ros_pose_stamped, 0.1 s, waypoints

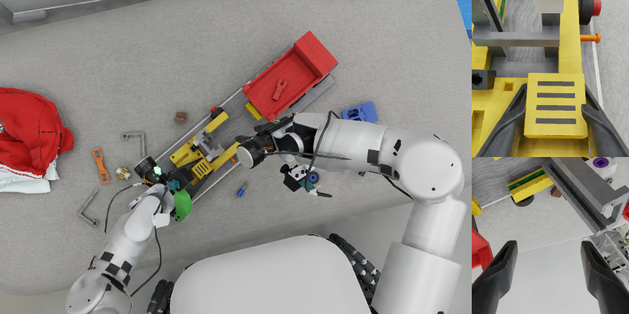R 308 -48 160, 25 50 -83, -31 86 42, 40. L 281 48 49, 42 -79 -45, -88 -47 0, 28. Camera 204 9 1023, 9 -3 -100, -22 -97 1
right_pose: {position: {x: 0.3080, y: -0.0483, z: 0.1598}, orientation: {x: -0.122, y: 0.949, z: 0.240, w: 0.163}}
right_gripper: {position: 0.0399}
left_pose: {position: {x: 0.2813, y: 0.0477, z: 0.0489}, orientation: {x: 0.729, y: -0.438, z: 0.450, w: 0.272}}
left_gripper: {position: 0.0280}

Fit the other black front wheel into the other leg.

right_pose: {position: {x: 0.3077, y: -0.0487, z: 0.1601}, orientation: {x: -0.123, y: 0.950, z: 0.235, w: 0.167}}
right_gripper: {position: 0.0412}
left_pose: {position: {x: 0.2809, y: 0.0474, z: 0.0443}, orientation: {x: 0.729, y: -0.440, z: 0.447, w: 0.275}}
left_gripper: {position: 0.0000}
